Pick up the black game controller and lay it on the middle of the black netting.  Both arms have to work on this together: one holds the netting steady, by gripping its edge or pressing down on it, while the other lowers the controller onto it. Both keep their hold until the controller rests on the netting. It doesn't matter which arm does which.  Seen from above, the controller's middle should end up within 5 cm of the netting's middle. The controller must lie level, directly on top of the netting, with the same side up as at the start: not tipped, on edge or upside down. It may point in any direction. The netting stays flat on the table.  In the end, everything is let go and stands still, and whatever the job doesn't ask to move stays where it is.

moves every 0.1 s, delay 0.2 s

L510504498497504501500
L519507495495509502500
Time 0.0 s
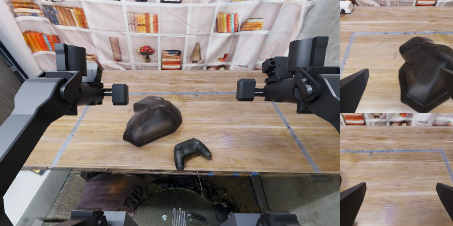C546 R572584351501561579600502497086 L447588353502565576600501497087

L536514491490516504500
L548519488487522505500
L557526486485526507500
L559530485485528507500
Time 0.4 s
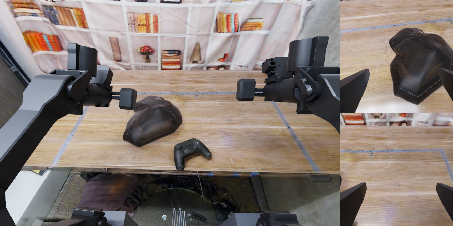C546 R572584351501561579600502497086 L457592350511573568598503482086

L560533485484529508500
L559536485484529509500
L559539484484528509500
L557541485485528509500
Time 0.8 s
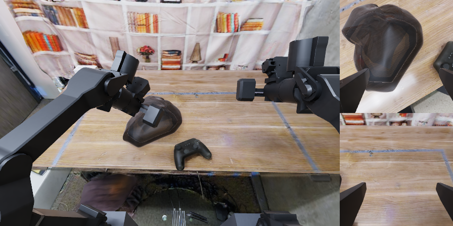C546 R572584351501561579600502497086 L480604344524587543583504444086

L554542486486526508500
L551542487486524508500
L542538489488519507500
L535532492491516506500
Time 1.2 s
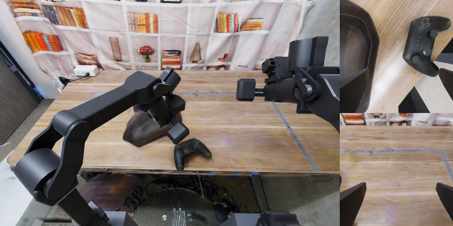C546 R572584351501561579600502497086 L502621338524596514556498417086

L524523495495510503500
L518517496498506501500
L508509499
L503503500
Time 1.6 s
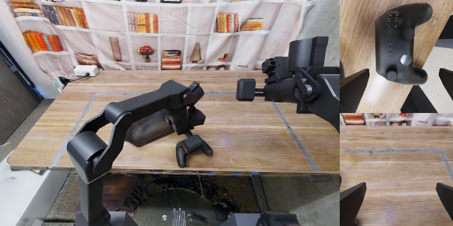C546 R572584351501561579600502497086 L515633334518598498540491409086

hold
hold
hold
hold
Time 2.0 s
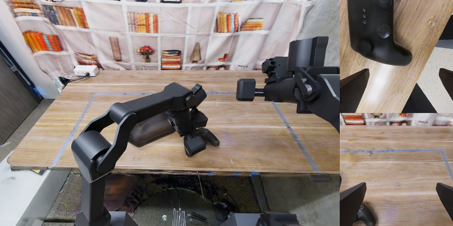C546 R572584351501561579600502497086 L516635334518598498539491408086

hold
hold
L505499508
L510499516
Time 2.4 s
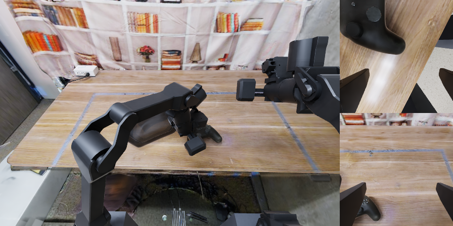C546 R572584351501561579600502497086 L516635334518598498539491408086

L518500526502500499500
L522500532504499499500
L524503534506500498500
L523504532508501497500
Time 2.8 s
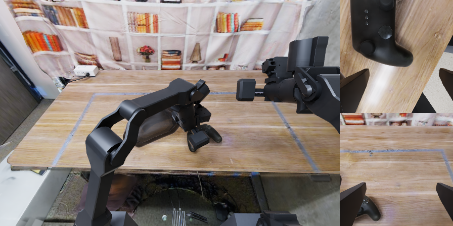C546 R572584351501561579600502497086 L521635342519598499539492408086

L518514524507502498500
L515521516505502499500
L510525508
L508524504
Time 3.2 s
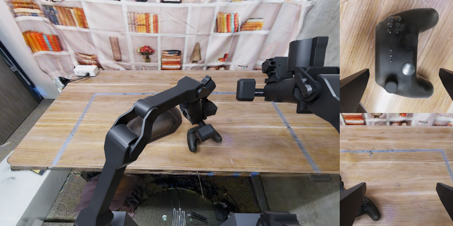C546 R572584351501561579600502497086 L530638353523597508538499407086

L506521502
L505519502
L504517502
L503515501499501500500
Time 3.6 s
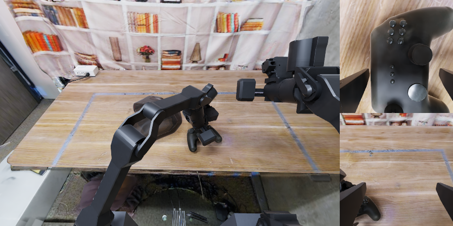C546 R572584351501561579600502497086 L532647354523597509537500407086

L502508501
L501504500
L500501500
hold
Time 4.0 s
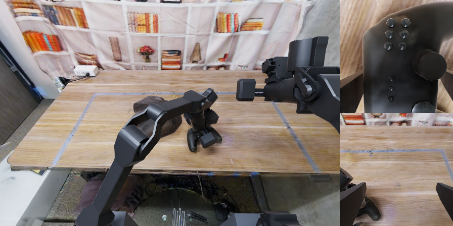C546 R572584351501561579600502497086 L534652355523597508537500407086

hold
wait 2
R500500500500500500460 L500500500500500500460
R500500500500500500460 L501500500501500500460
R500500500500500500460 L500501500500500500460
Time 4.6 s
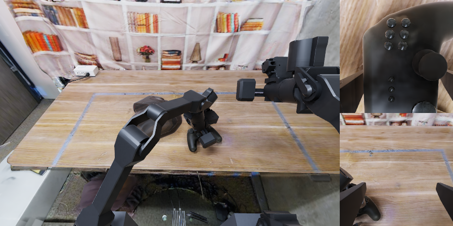C546 R572584351501561579600502497079 L534652355523597508537499407082

R500500500500500500460 L500500499500500500460
R500500500500500500473 L500491499500496500460
R500500500500500500487 L499481499500492500460
L497462502500484499490
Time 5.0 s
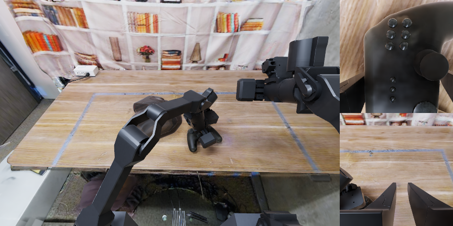C546 R572584351501561579600502497007 L533652355523597509537500407076

L495449503500479499490
L482446507500473499490
L471449511500469499490
L461464516500468499490
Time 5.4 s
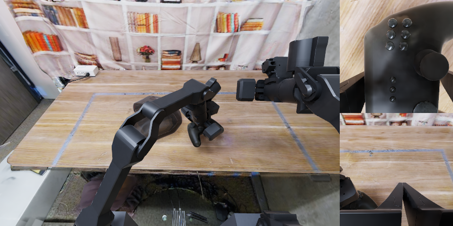C546 R572584351501561579600502497000 L532637355520597513557499418076

L457475518500468499490
R491504502500497500500 L454486519500468499490
R482507503500494500500 L453491518500468499490
R466514505500490500500 L453496518500468499490
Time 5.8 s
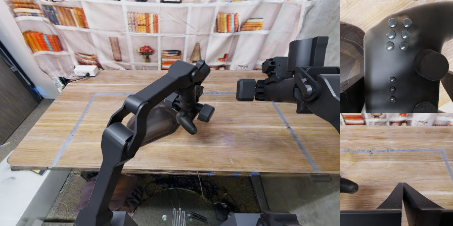C546 R572584352501561579600502497000 L517624361512597520586499450076

R456521507500487500500 L453498518501468499490
R446528509500484500500 L453501518500468500490
R443530510500483500500 L454502518500468500490
R441533510500483500500 L457503518500470499490
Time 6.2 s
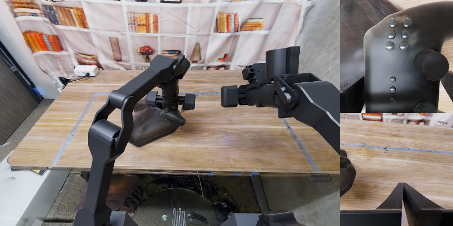C546 R558591354489561579599502512000 L499623368502597524600500492076

R442534510500484500500 L458505517501471499490
R443537509500486500500 L464504514501475499490
R444537509500487500500 L471504511500479500490
R445540508500488499500 L479502509500485500490
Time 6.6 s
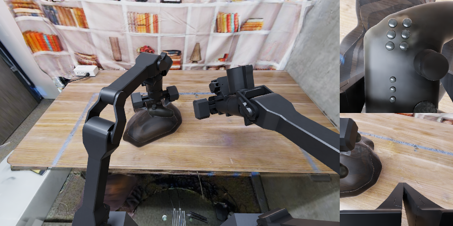C546 R535604358472561574594502534000 L482624375492597523595500533076

R447540509500489499500 L484502506501489500490
R450539509500490500500 L492500503501495500490
R453538508500491500500 L497499502
R461532507500493500500 L501498501
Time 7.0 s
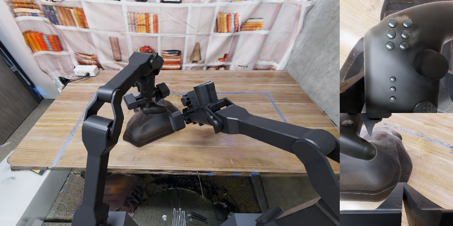C546 R513621361461561568587501549000 L474626378487597521586501550076

R467527506500494500500
R477520504500496500500
R483514503501497500500
R492507501
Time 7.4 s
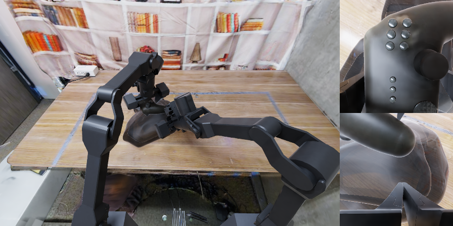C546 R498633364455562564582501557000 L474626378487597521586501551076

R497502501
hold
hold
hold
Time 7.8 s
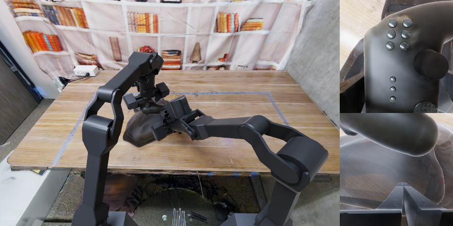C546 R495636364453561563581501559000 L474626378487597521586501551076

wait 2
R501509500
R502519501
R501524501
R501524501
R501519500
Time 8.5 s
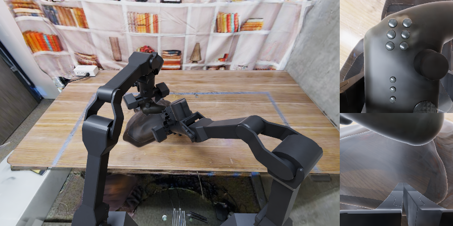C546 R496641365453561564581501559000 L474626378487597521586501551076

R499515500
R500512499 L499512500
R500512498 L499523501
R501513497 L499535500
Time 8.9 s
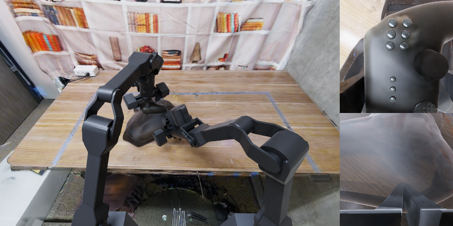C546 R495647365453561564581501559000 L474626378487597521586501551076

R502515496 L500540501
R502512497 L500535500
R502508497 L501527500
R502507497 L500519500
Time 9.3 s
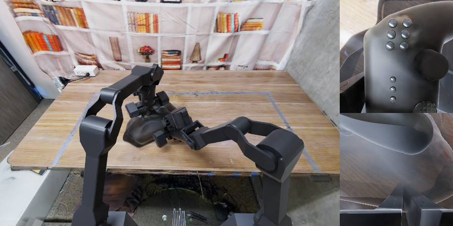C546 R495649365452558565581501559000 L474639378487597521586501551076

R501507497 L501516501
R502507496 L501514500
R502508497 L500513500
R502508496 L500508500
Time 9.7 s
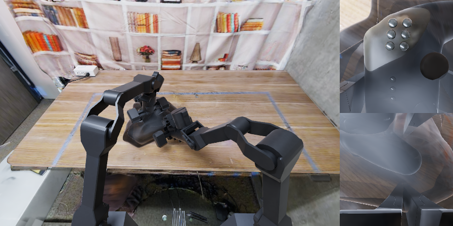C546 R495649365452558566581501559000 L474647378487597521586501551076

R502507497 L500504499
R502507497 L500503499
R502507497 L500503499
R502507497 L500504498
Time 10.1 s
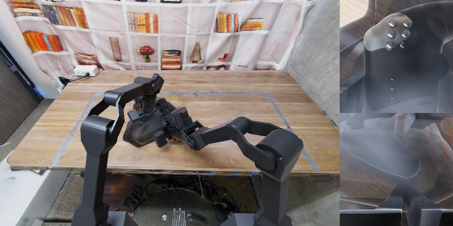C546 R495649365452558566581501559000 L474648379487597522586500551076

R502507497 L499503499
R501507497 L500503499
R501507497
R502507497
R502507497
R502508497
R502507497
R502508497
R502507497
R502507497
R502500497 L499501500500500500514
R502493497 L499501500500500500511
R503480496 L500492499500499500511
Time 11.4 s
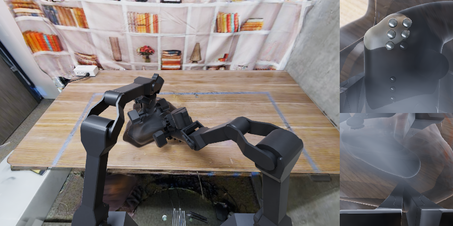C546 R495649365452558565581501559000 L474649379487597522586500551076

R503468495 L500482497
R509460486 L500466491
R515457479 L499454485
R517466476 L495456477
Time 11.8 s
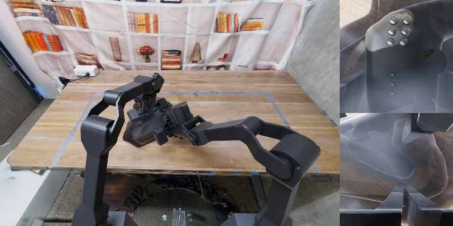C546 R497641363453561564581501559000 L474646377487597520586501551086

R516472477 L490463469
R512481482 L490476472
R509487486 L492483479
R505493493 L497490490
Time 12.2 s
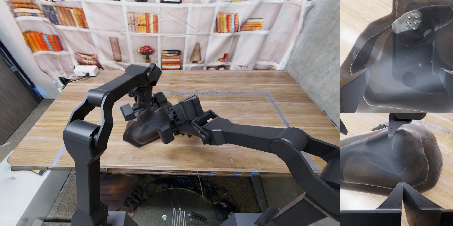C546 R504626354453561564581501559000 L471629366487597521586501551086

R502498498 L499495497
R500500500 L500497500
L500498500
L500497501
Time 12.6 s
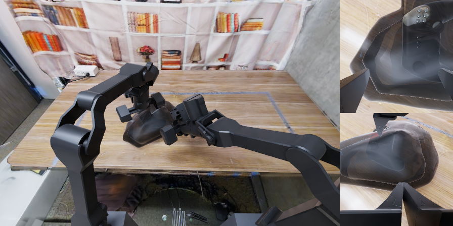C546 R505625352453561564581501559000 L470628364487597521586501551086

L500497501
L500497501
hold
hold
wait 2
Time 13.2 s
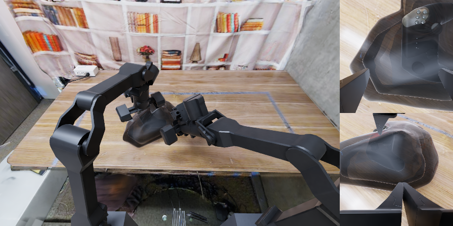C546 R505625352453561564581501559000 L470627364487597522586500551086

hold
hold
hold
hold
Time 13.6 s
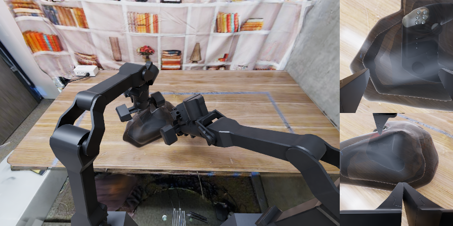C546 R505625352453561564581501559000 L470627364487597522586500551086

hold
hold
hold
hold
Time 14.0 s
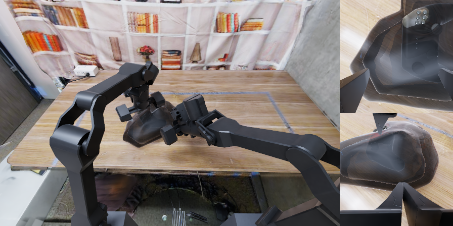C546 R505625352453561564581501559000 L470627364487597522586500551086

hold
hold
hold
hold
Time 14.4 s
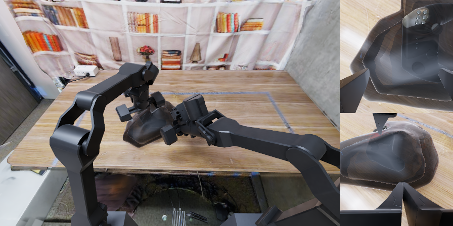C546 R505625352453561564581501559000 L470627364487597522586500551086

done
